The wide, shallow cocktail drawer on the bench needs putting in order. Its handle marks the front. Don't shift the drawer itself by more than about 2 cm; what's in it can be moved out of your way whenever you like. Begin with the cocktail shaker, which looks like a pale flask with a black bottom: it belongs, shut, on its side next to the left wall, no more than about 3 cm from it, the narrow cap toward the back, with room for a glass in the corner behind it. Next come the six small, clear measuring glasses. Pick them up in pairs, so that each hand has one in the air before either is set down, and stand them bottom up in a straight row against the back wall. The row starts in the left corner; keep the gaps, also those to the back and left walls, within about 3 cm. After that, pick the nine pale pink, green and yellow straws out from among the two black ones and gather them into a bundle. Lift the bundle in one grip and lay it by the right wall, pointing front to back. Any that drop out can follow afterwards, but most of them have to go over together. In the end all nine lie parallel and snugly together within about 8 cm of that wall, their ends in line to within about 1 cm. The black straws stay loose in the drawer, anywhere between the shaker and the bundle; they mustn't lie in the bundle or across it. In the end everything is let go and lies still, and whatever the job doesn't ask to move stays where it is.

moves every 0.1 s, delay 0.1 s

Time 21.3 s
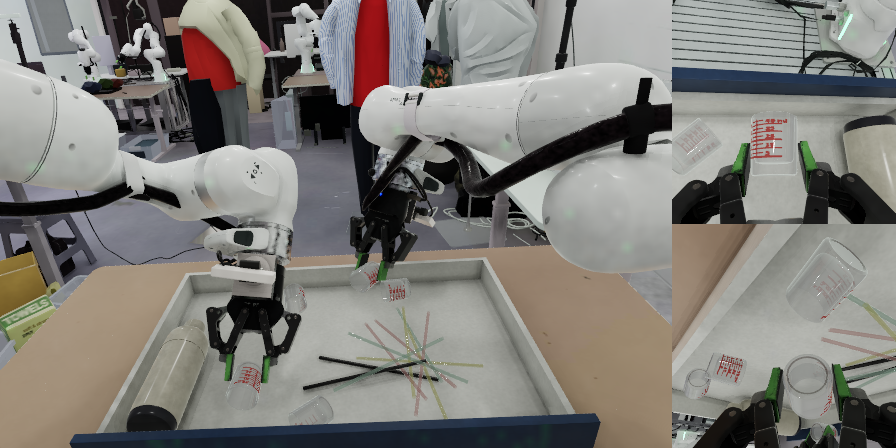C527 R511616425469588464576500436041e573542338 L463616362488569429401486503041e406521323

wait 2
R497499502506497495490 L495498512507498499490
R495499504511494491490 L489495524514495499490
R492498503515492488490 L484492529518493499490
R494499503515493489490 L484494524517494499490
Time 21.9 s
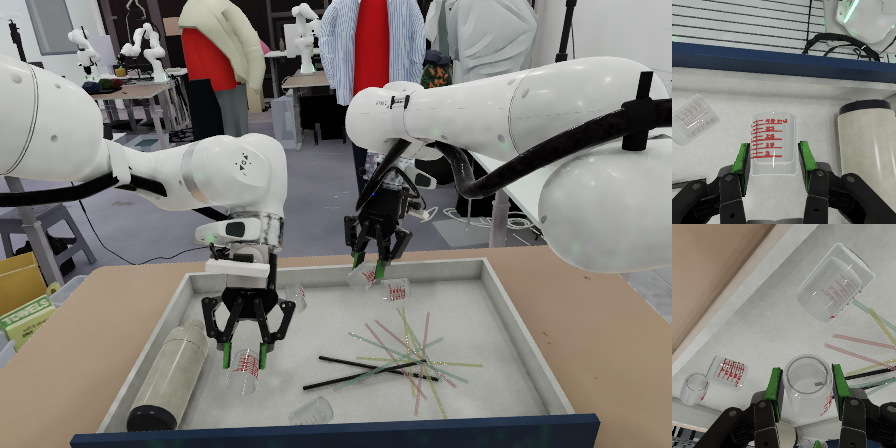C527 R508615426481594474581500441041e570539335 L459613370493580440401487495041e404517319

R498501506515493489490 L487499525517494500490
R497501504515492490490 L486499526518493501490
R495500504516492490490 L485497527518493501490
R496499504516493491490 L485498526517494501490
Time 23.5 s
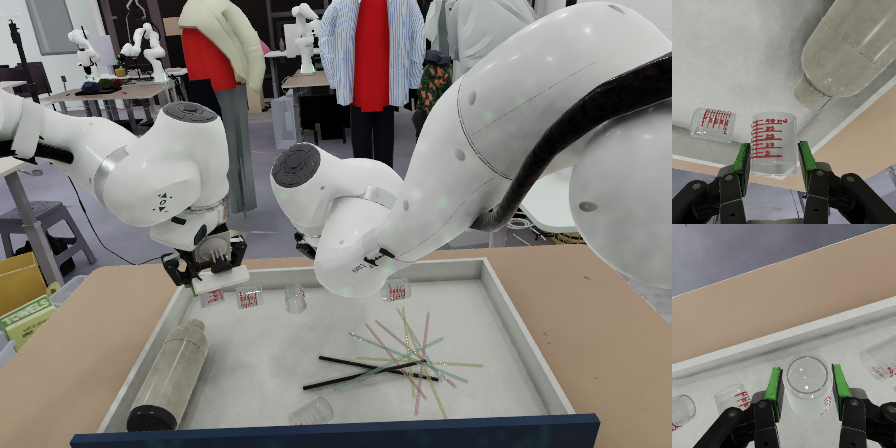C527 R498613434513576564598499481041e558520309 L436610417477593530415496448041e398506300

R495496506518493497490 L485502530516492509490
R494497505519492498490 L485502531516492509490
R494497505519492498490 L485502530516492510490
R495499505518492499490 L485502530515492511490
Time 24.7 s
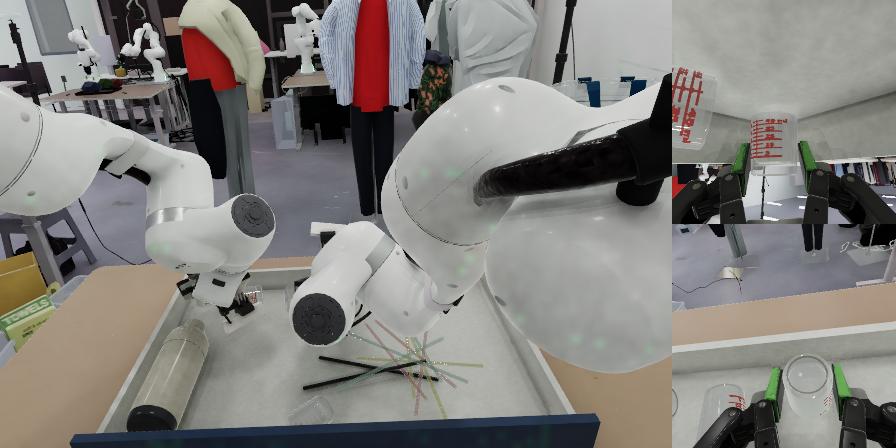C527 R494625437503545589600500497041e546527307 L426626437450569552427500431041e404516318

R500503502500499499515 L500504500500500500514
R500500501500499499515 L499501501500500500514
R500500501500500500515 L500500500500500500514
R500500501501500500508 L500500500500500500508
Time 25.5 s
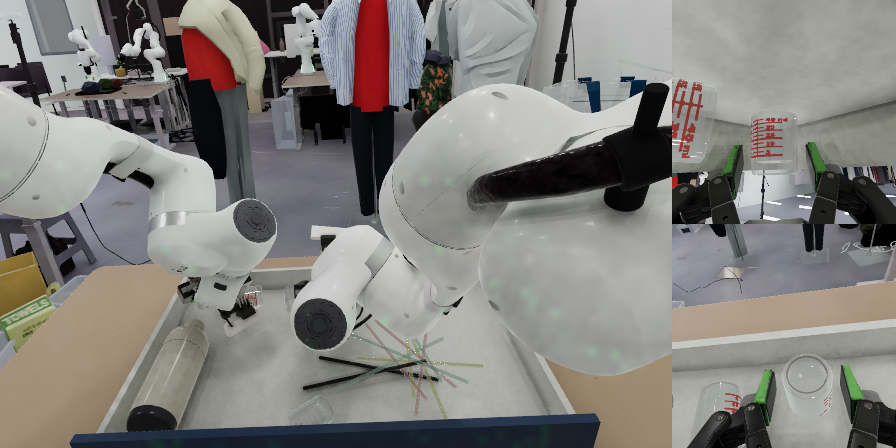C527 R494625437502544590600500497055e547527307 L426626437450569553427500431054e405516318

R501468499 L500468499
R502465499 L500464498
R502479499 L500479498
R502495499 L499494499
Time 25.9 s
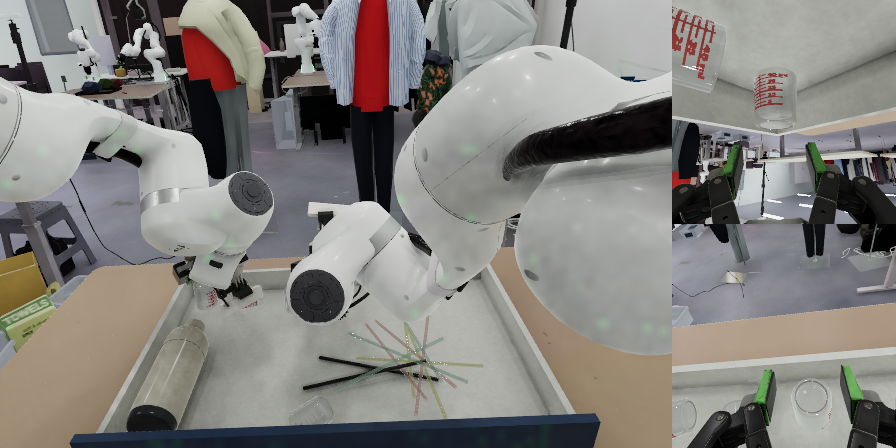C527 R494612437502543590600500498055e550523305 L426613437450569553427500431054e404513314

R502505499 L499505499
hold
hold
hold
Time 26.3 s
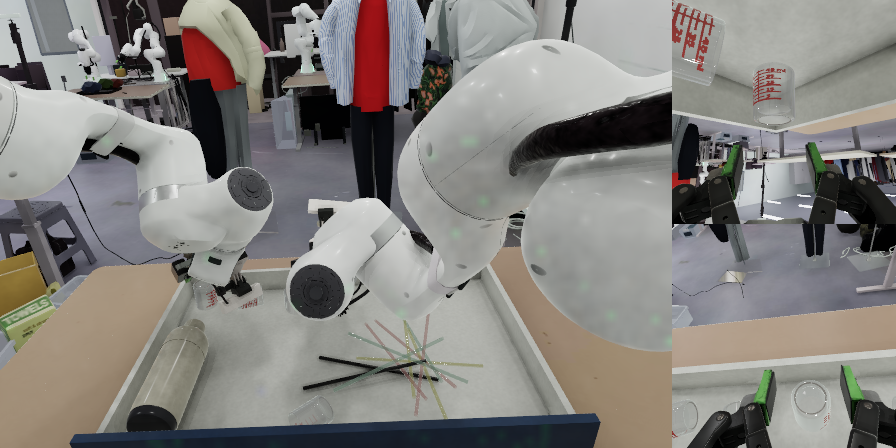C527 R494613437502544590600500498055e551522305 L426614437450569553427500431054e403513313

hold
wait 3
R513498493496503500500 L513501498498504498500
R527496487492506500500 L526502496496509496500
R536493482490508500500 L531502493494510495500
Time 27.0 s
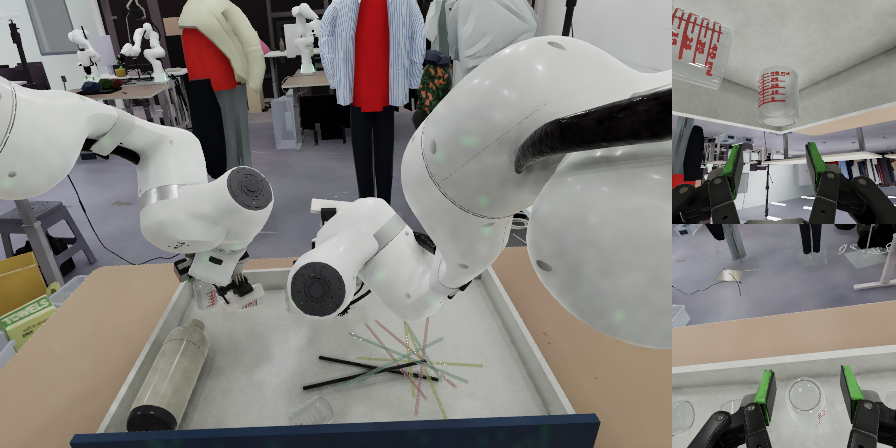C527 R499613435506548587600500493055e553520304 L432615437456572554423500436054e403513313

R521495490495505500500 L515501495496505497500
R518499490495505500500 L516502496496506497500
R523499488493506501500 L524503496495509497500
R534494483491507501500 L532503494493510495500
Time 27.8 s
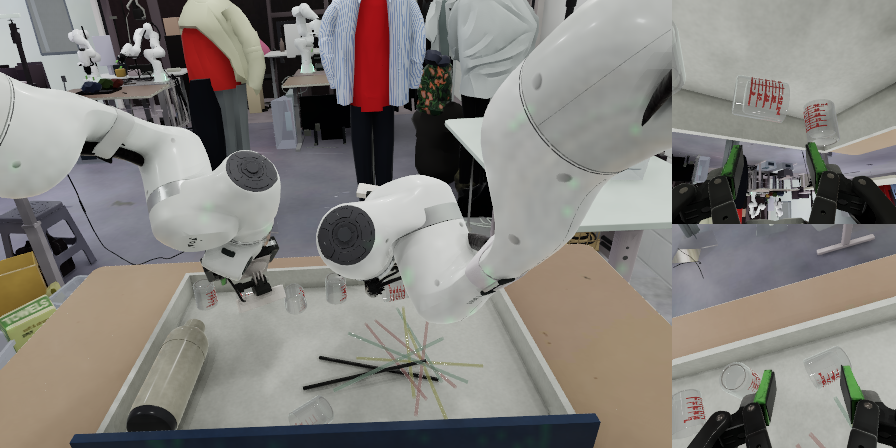C527 R520610425519564575597500476055e567510297 L450617433474581552411500455054e404513313

R520493489494504501500 L516501498495506498500
R518497490494504501500 L518502498495506498500
R522499488493506502500 L525503497494508498500
R532494486492507502500 L531503495493509497500
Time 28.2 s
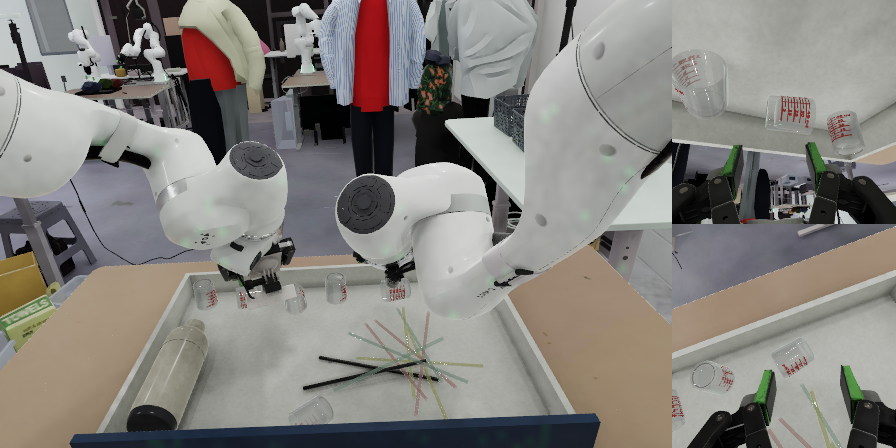C527 R530608420523571567595500468055e574507294 L459617431482586548406500465054e404513314

R520493489495504502500 L518502498496506498500
R513498492496503501500 L513501498496505499500
R513500494496504501500 L514502498496505499500
R516497493496504501500 L516502497496504499500
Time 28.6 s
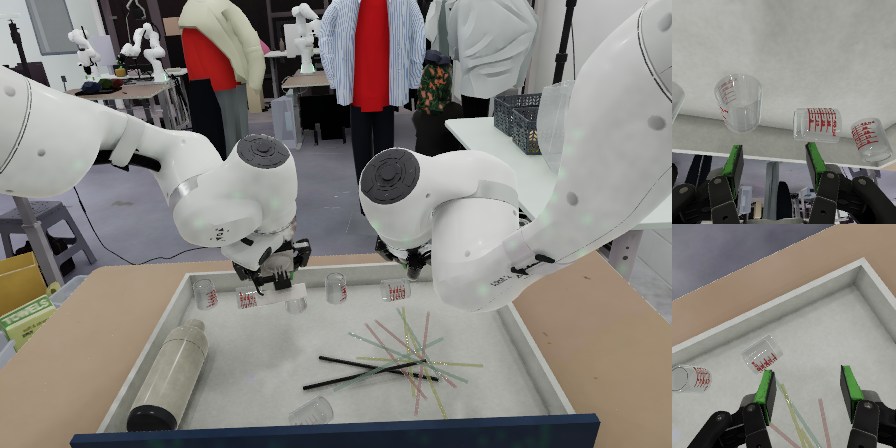C527 R538607416525576560592500462055e580505290 L467618429488589544404500473054e405515316

R512495494497502501500 L511502499497503499500
R509499495498502501500 L509501499497503499500
R508499497 L508501499498503500500
R507498497498501501500 L507501499498502500500
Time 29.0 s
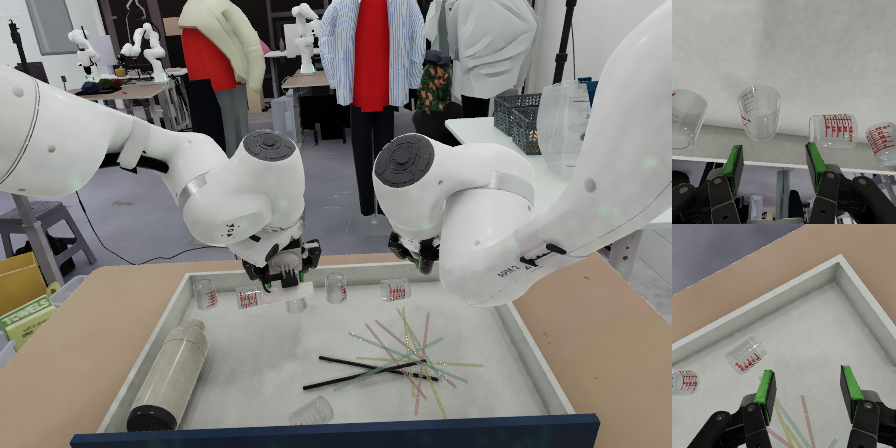C527 R542606414526578557591500459055e583504289 L470618429491590542402500478054e405516317

R507498497 L507501499
R507498498498502500500 L506500500498502499500
R506499497 L506501499498502500500
R503498498 L504502499
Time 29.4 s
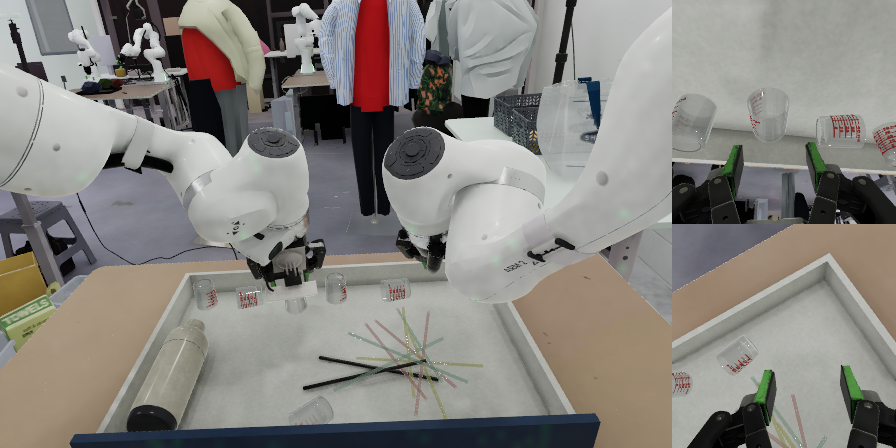C527 R545605413526580554590499457055e585503288 L473618428492591540402500480054e406516318

R501498500 L503501500
hold
hold
hold
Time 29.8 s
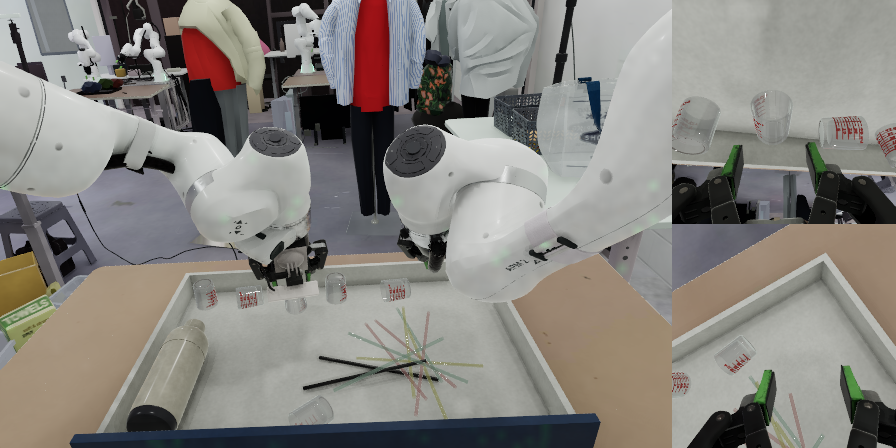C527 R545605412526580554590500457055e585503287 L473618428492591540402500480054e406517319

L501511500500501500500
L502522501500503500500
L502528501
L500525502
L500516501
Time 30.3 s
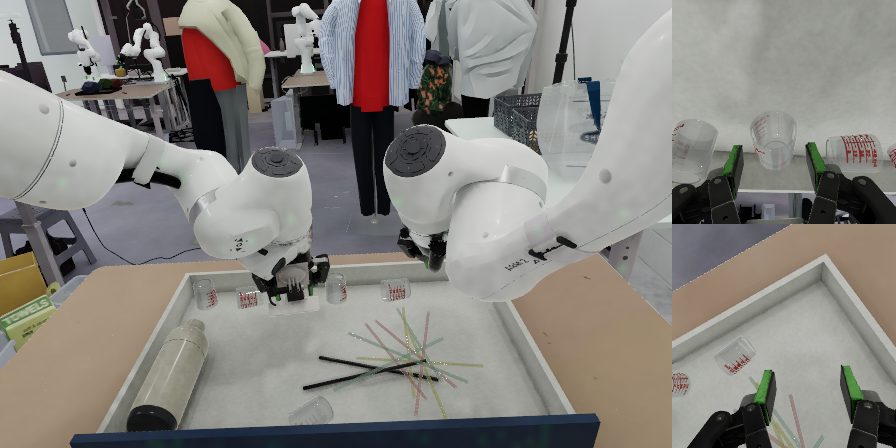C527 R545605412526580554590499457055e585503287 L474628428493591540401500483054e407519322

L500511500
L500505500500500500460
L500502500500500500460
L500500501500500500460
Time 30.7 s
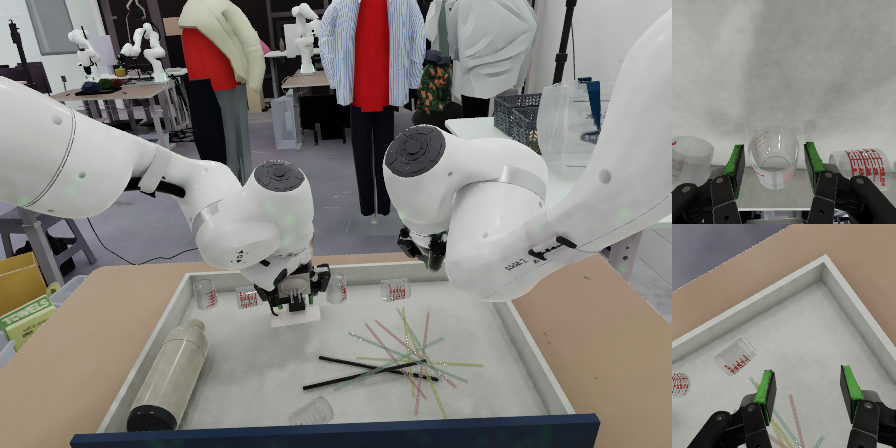C527 R545605413526580554590499457055e585503287 L474631428493591540401500483044e407521323

L500500501500500500460
L500500501500500500460
L500500500500500500460
L495499495500496500490
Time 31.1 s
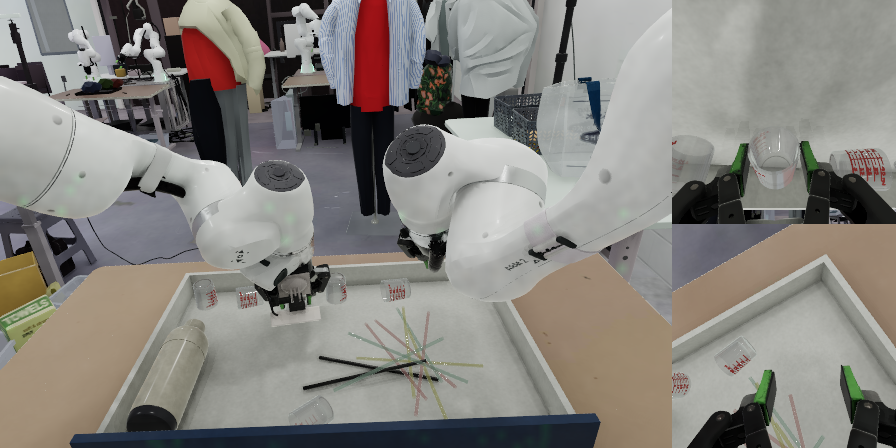C527 R545605413526580554590499457055e585503287 L474631428493591540401500483044e407520322

L489497490500492500490
L481497481500487500490
L477498477500484500490
L476500475500483500490
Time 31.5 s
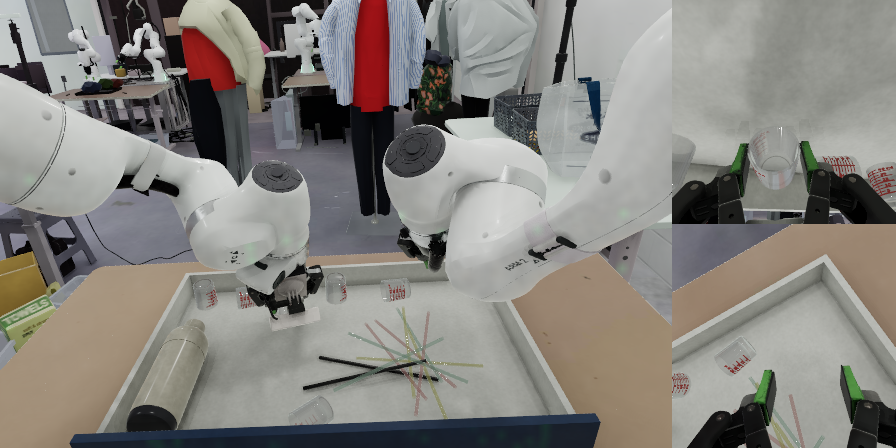C527 R545605413526580554590499457055e585503287 L467630422486592538406500466044e407517319

L477499476501483500490
L479499478501485500490
L480500480500486500490
L486501486500490500490
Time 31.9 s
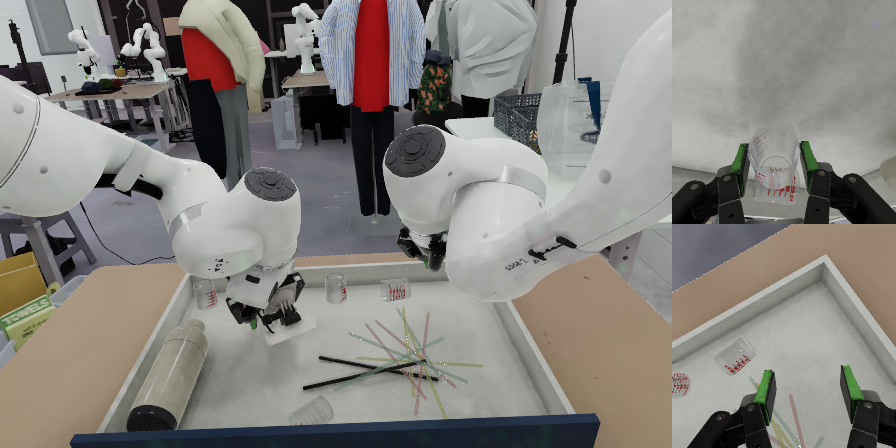C527 R545605413526580554590499457055e585503287 L458630414478591534416500446044e406513313

L490502491500494500490
L496501495500497500514
L498501497500499500511
L499501498500499500511
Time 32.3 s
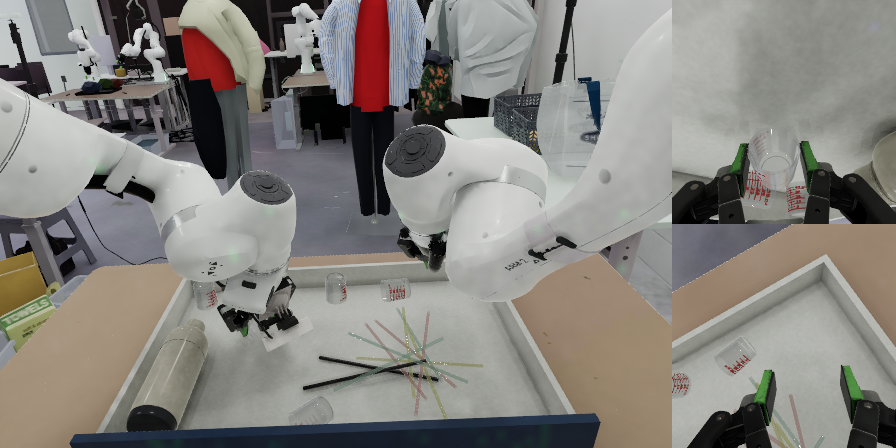C527 R545605413526580554590499457055e585503287 L456631412476591533419500441048e405512311

L499500499500500500506
L499500500494500496500
L499500501488500491500
L498500503484500488500
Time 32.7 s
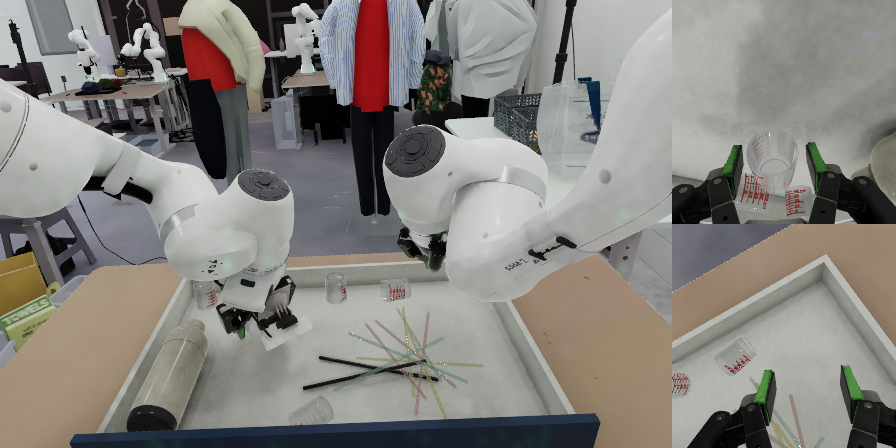C527 R545605413526580554590499457055e585503287 L456631411481595525419500441055e404512312

L499501502484500488500
L502501499484500489500
L501499500484500489500
L500499502485501489500
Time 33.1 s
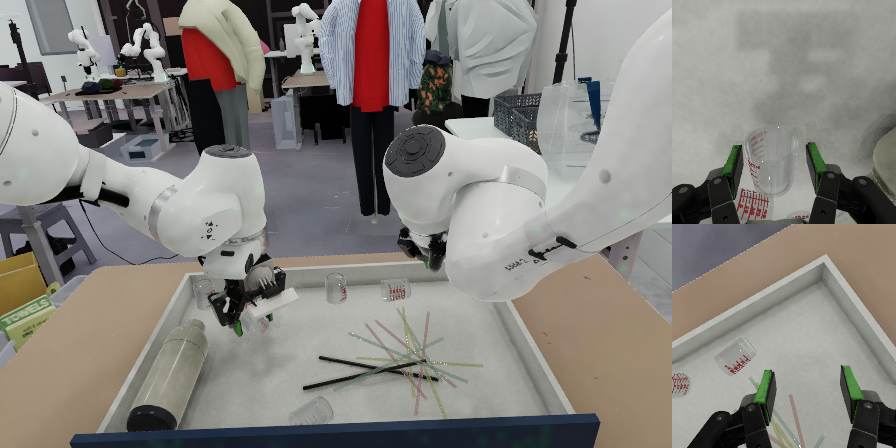C527 R545605413526580554590499457055e585503287 L455631412497600503420499440055e400515318

L501500502485501488500
L501500501485500488500
L501499501484500488500
L500498502485500489500
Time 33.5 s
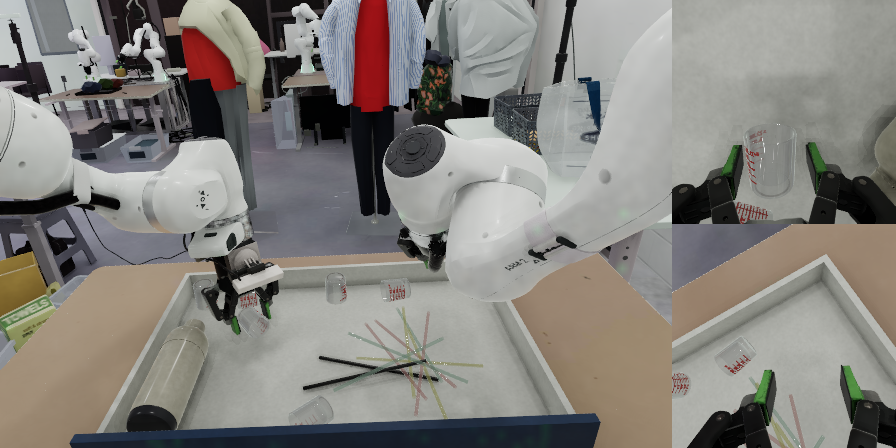C527 R545605413526580554590499457055e585503287 L455631412513597482419500441055e395521326

L500498502485500489500
L500498502485500489500
L500498502484500488500
L500498503485500488500
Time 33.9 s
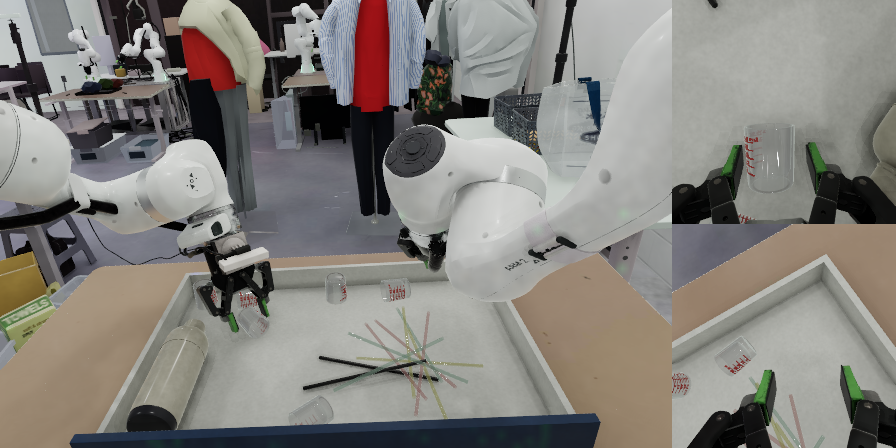C527 R545605413526580554590499457055e585503287 L454631413528588461420500441055e391530335

L500498503485500488500
L500497503485500489500
L500497504485501489500
L500498504491501494460
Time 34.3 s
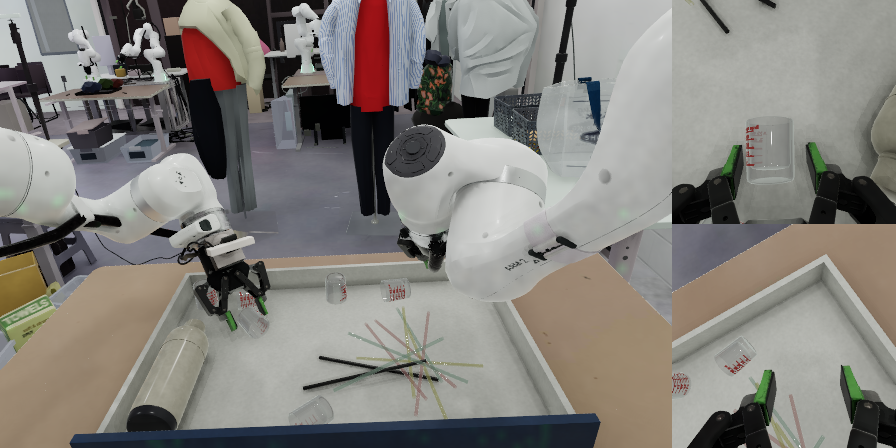C527 R545605413526580554590499457055e585503287 L454631413541571444419500441055e388542343

L500498502497500498460
L501497499501500501460
L500498499501500501460
L499501500500499500460
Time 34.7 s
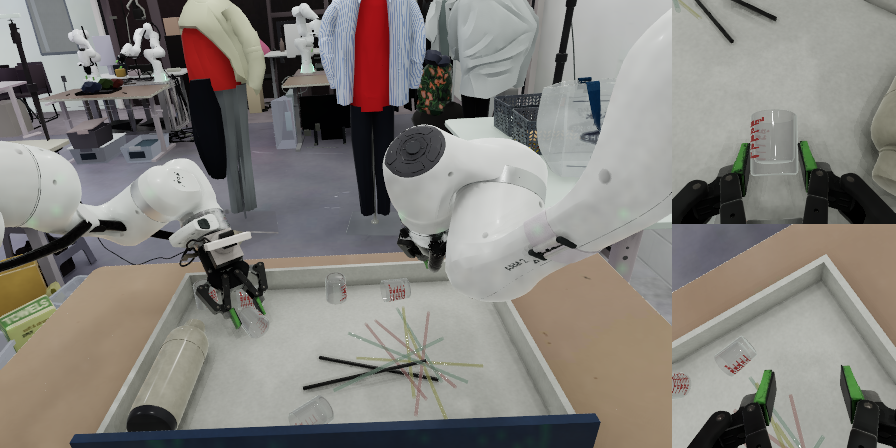C527 R545605413526580554590499457055e585503287 L454630414542570442419500441041e388547346

L499501501500499500460
L500489500500500500460
L501479500
L500463500
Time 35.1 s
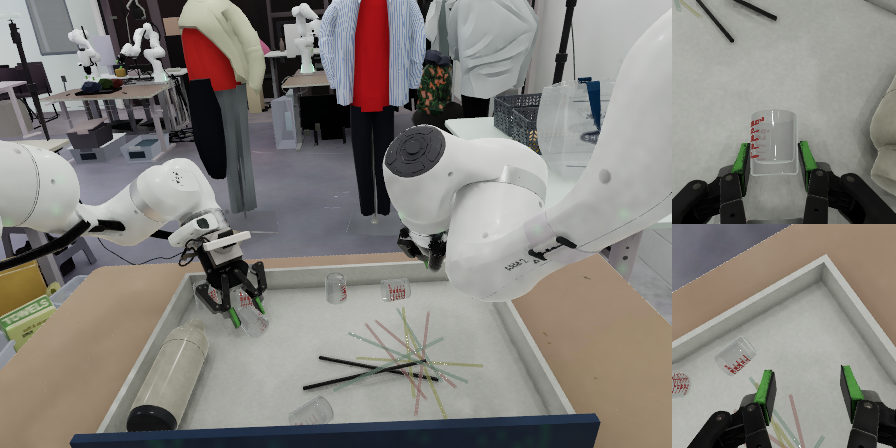C527 R545605413526580554590499457055e585503287 L454627414542570442419500441041e387545345

L499456500
L500471499
L500491499
L501506500
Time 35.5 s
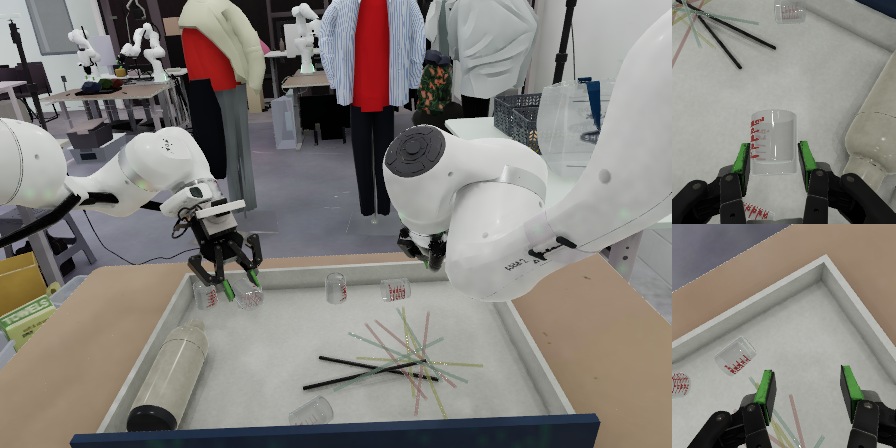C527 R545605413526580554590499457055e585503287 L454615414542570442419500441041e388542344

L501503501
L500498501
hold
hold
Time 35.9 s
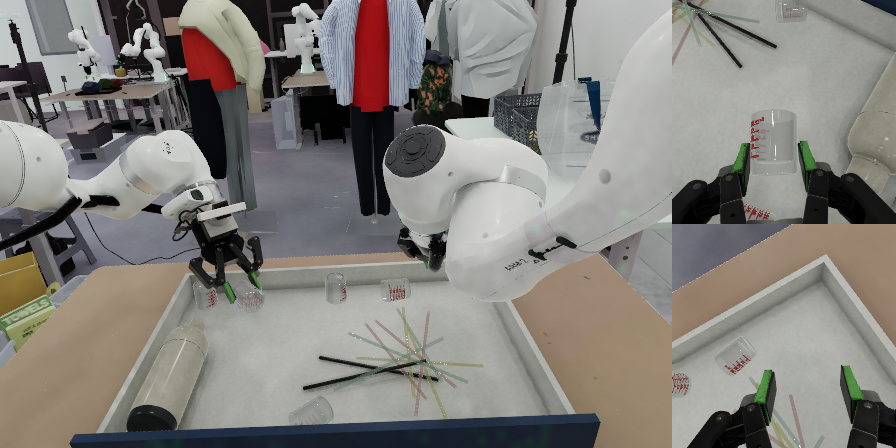C527 R545605413526580554590499457055e585504288 L454616414542570442419500441041e388542344

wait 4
R496503503494505504500
R493505506489510508500
R490506510487511509500
R490506509488510509500
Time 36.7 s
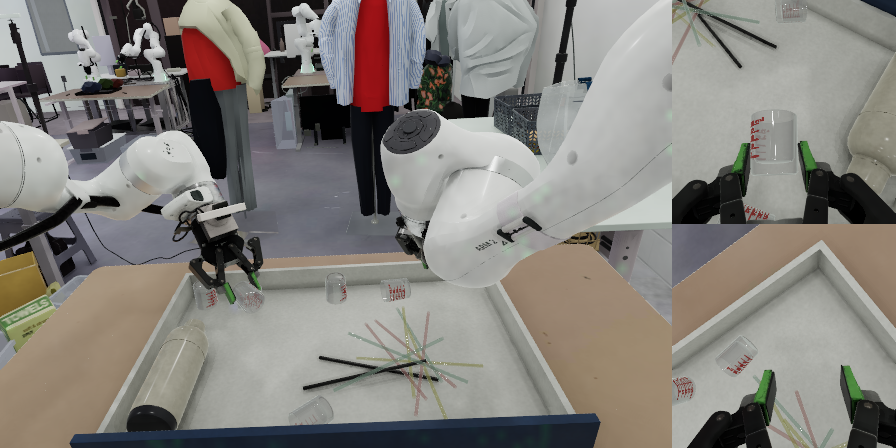C527 R543606415524587542585502447055e581505291 L454616414542569442419500441041e388542344

R492507506488510509500
R492505507488510510500
R490505507489509510500
R490506508490509511500
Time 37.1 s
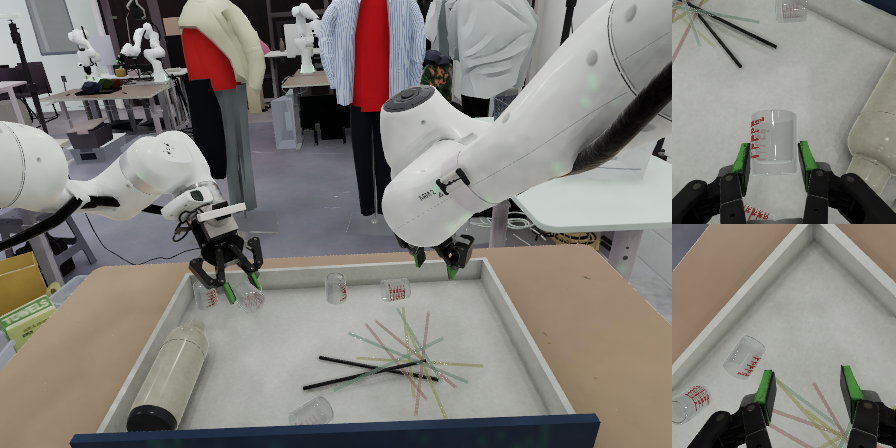C527 R540609417516595525575504434055e575508298 L454616414542569442419500441041e388542344

R491506508490510512500
R490505508490509512500
R489505507491509512500
R489505507492509512500
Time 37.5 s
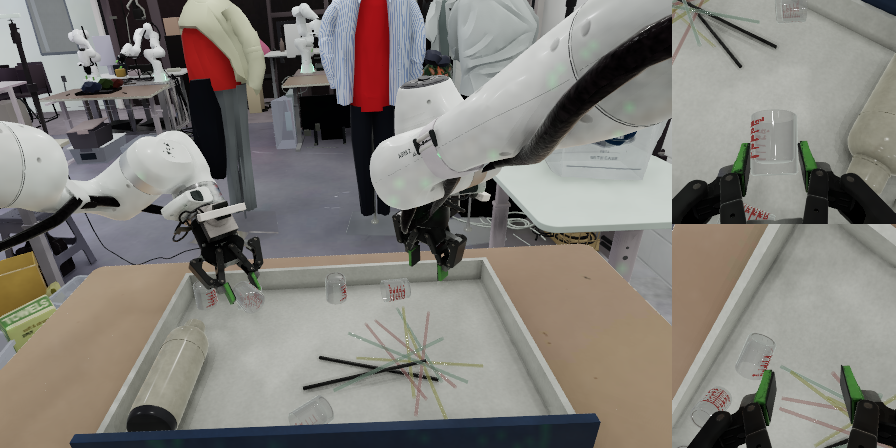C527 R537612421503599511563507423055e572512305 L454616414542569442419500441041e388542344

R490505507493509513500
R490505508493509513500
R489504507494508513500
R488505507494508514500
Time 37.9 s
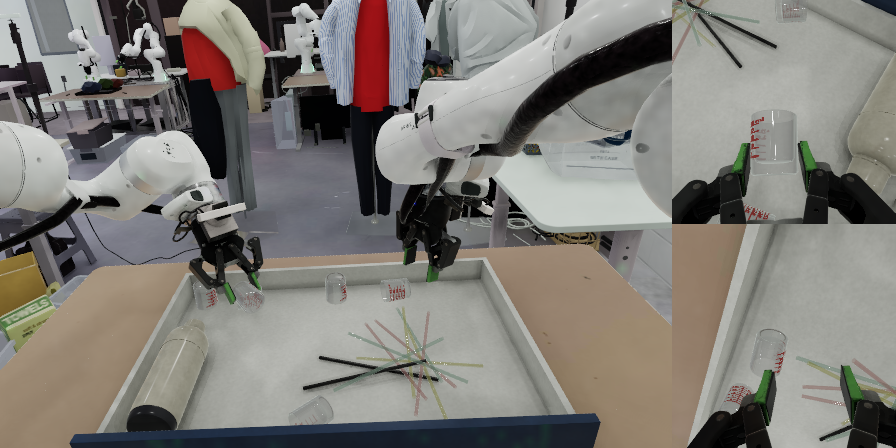C527 R533615424486599502550509414055e571516311 L454616414542569442419500441041e388542344

R489504508495508514500
R491504508495508514500
R493502505497504508500
R493502503498503508500
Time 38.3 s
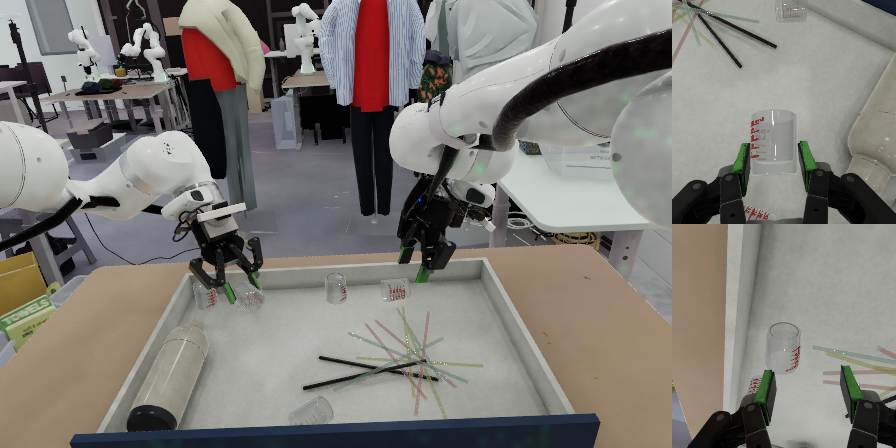C527 R531617427469595499538511408055e572518315 L454616414542569442419500441041e388542344

R491501504498505508500
R493502505498506510500
R494503505499504509500
R492502505500504509500
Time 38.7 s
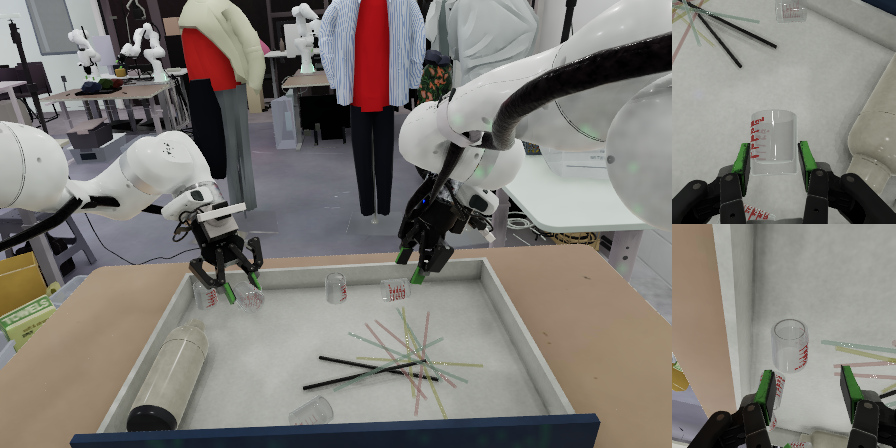C527 R528618428458591499530512405055e573519317 L454616414542569442419500441041e388542344

R493502505499505508500
R495502503499503506500
R496500501500501503500
R497498500
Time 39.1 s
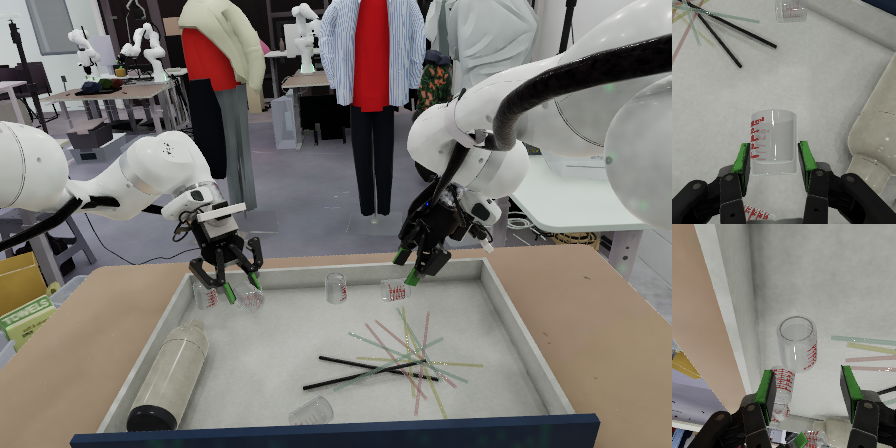C527 R527619430452588500524513404055e574520319 L454616414542569442419500441041e388542344

R497497500
R498498499
R498498499
R499499499
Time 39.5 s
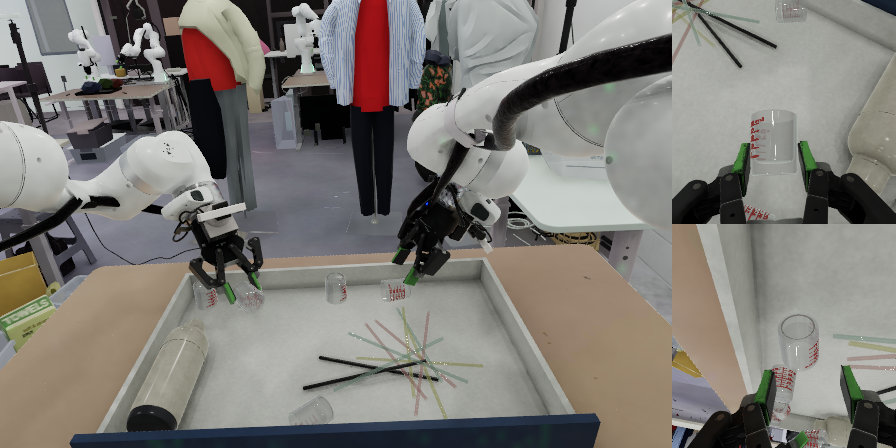C527 R526619430451587500524514404055e574520318 L454616414542569442419500441041e388542344

hold
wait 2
R499510502500502500500
R499521504500504500500
R499528506500503500500
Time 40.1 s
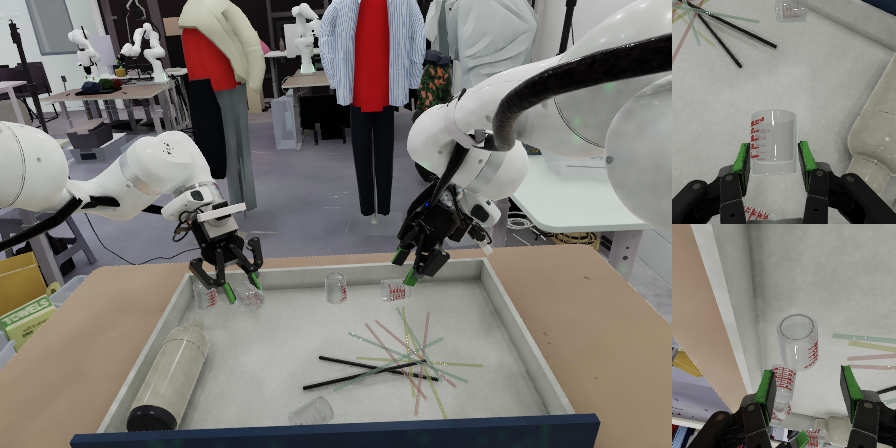C527 R526622430451587502521513403055e574521319 L454616414542569442419500441041e388542344

R498526506
R498516505
R499510503
R498505502501500500460
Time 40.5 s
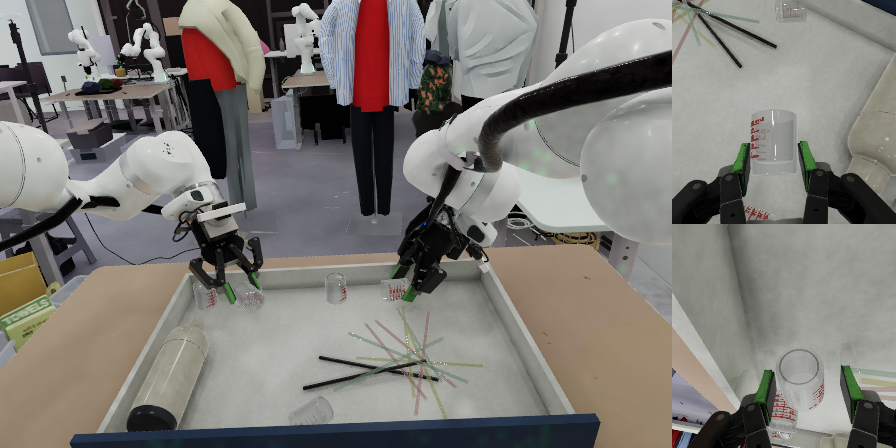C527 R526630431451587502520513403055e572524322 L454616414542569442419500441041e388542344

R499502501501500500460
R500501501500500500460
R500501500500500500460
R500501500500500500460
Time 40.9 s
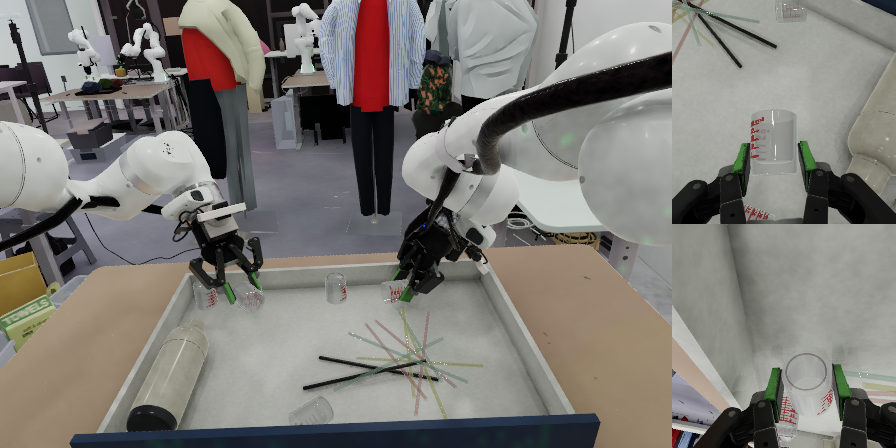C527 R526631432451587502520514403041e572524322 L454616414542569442419500441041e388542344

R500501500500500500460
R500491500
R500480500
R500463500
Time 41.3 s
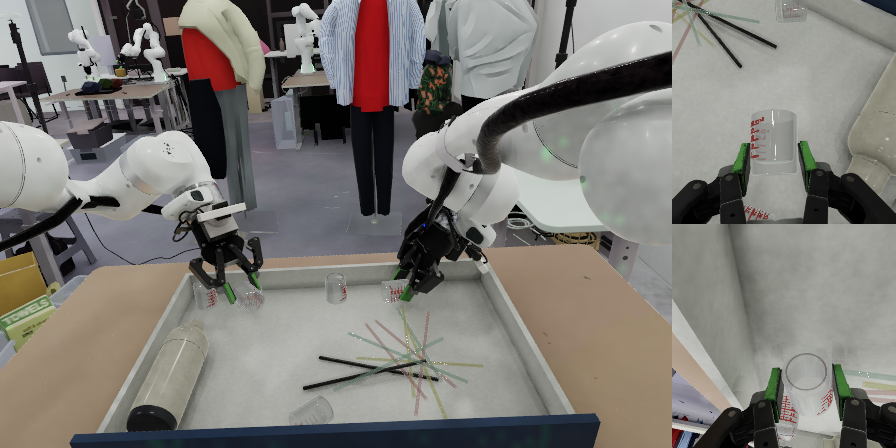C527 R526628432451587503520515403041e573523321 L454616414542569442419500441041e388542344

R501454499
R501472499
R500492499
R500506501
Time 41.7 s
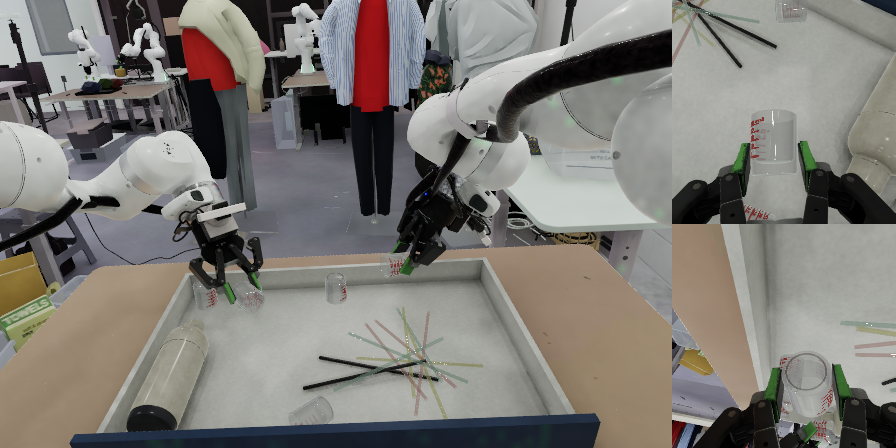C527 R526616431451587502520514403041e575519318 L454616414542569442419500441041e388542344

R500502502
R500497501
hold
hold
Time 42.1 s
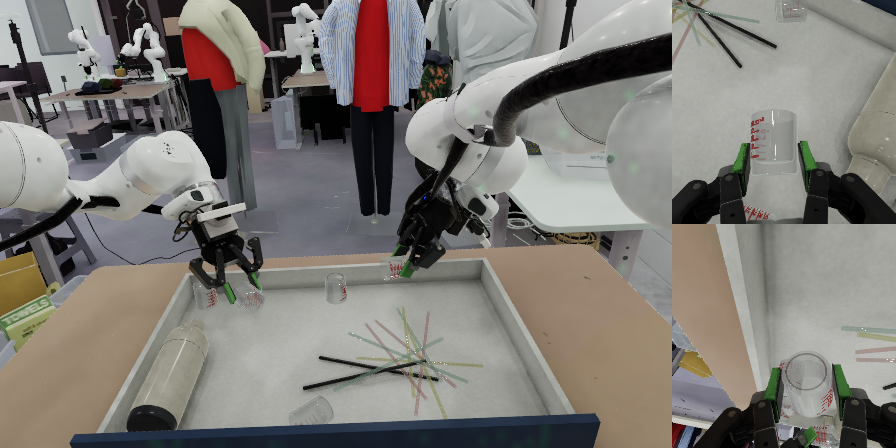C527 R526617432451587503520514403041e574520319 L454616414542569442419500441041e388542344

hold
R499499500500494496490 L503499503506503504490
R498499500501488492490 L507499507512506509490
R496499502502486490490 L510498508516508512490
R497501503503487490490 L509500507515507510490
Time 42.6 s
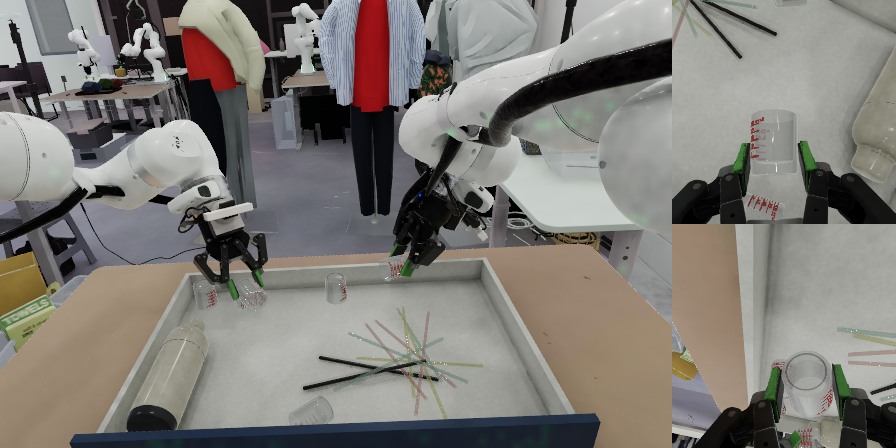C527 R525616431459591498535513407041e572521320 L457615416531581450415500447041e392539341

R498501502503487490490 L504503508515506509490
R498500502503486490490 L504502508516507509490
R498500502504486491490 L508499507517508509490
R498500502505486491490 L508500507516508508490
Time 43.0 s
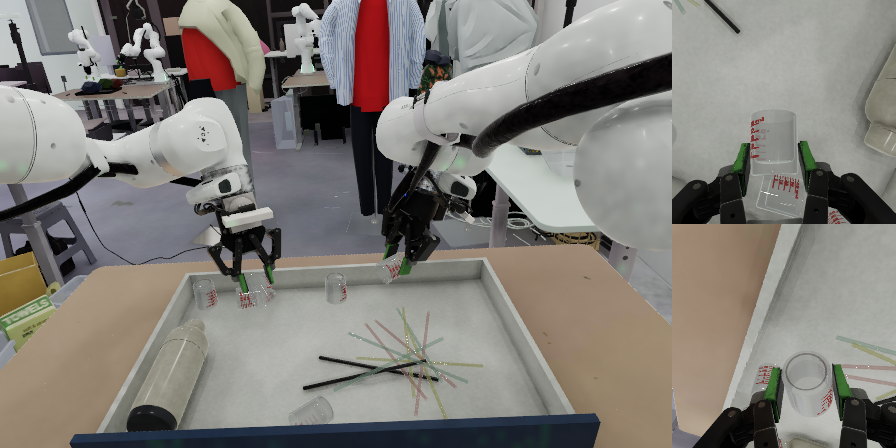C527 R524616432473596496555512417041e569524321 L461615420516593468410500456041e397531336

R498500502506486491490 L505502508516507507490
R497500502506486491490 L506501509516507507490
R498501503506486492490 L508500508517507507490
R498501503507486493490 L507500508517507507490
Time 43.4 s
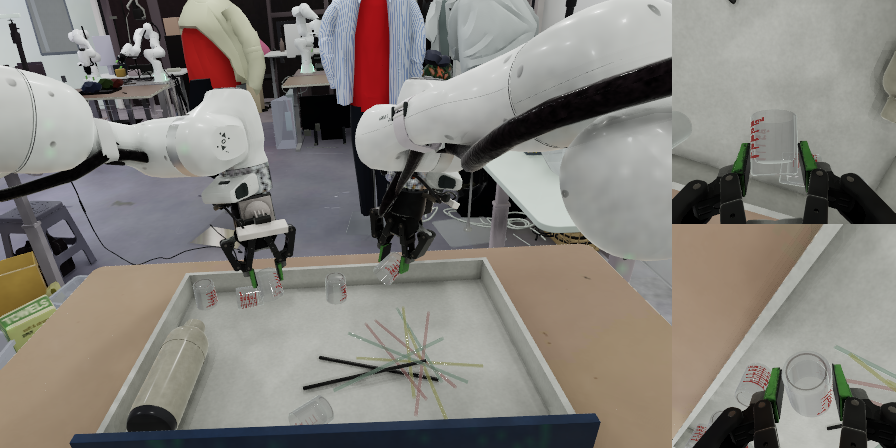C527 R523616432485599499572510431041e566524320 L464614424504599489406501466041e401525329

R498500503508486493490 L506501508518507506490
R497500501508486493490 L506500508518507506490
R498499500508486493490 L508500507518507505490
R498499501508486494490 L508500508517507505490
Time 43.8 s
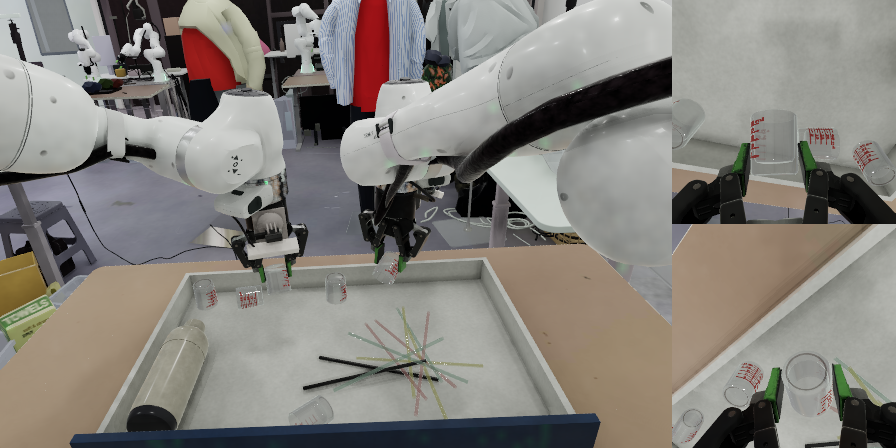C527 R521615433495600508586509449041e565523317 L468614428497599514403500477041e403519323

R498500501509485495490 L507500508518507504490
R498500501509485495490 L507499509518507504490
R498500501510486496490 L508499507518507503490
R497500501510486496490 L508499508518507503490
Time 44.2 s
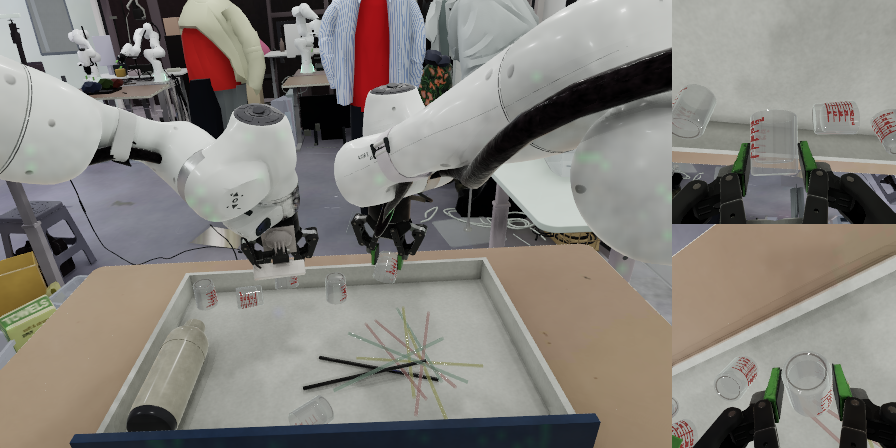C527 R520615434499598520595507470041e565520313 L471613432495592539401500487041e405516318

R497500501510485497490 L509499508519507502490
R497500500510485498490 L509499508519507501490
R497499501511485499490 L509500508518507501490
R497499500511485499490 L508500508518507501490
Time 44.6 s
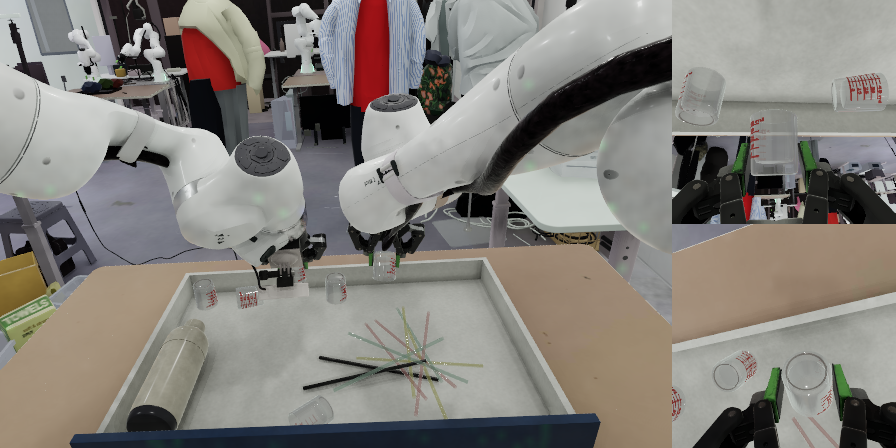C527 R519614435496594534600507493041e566517310 L475612435498579562400500497041e407515316

R496500500510485499490 L507508505514505500490
R496500500510485499490 L506518503509504499490
R496499501511485501490 L502527502504502500490
R496499500511484502490 L501528502
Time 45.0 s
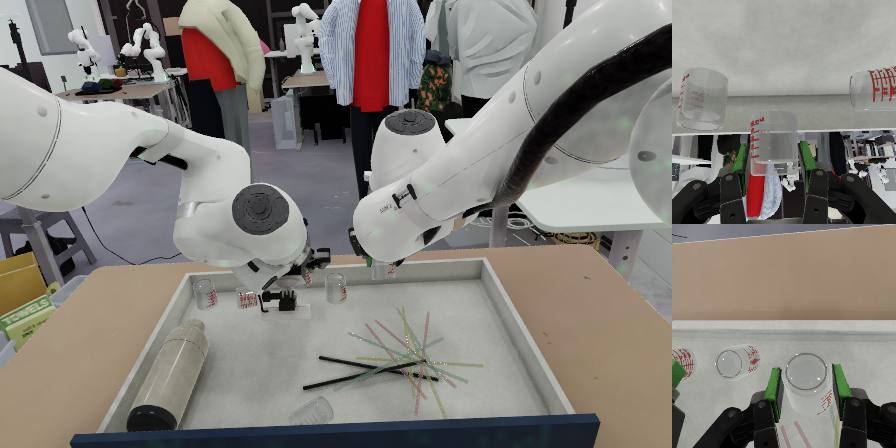C527 R517614435489588546599505515041e569515308 L477619437502569572400500502041e410517317

R497499500510484502490 L502522500
R496499500510485502490 L502516499
R495499500510485503490 L501510500
R495499500510484504490 L501508499
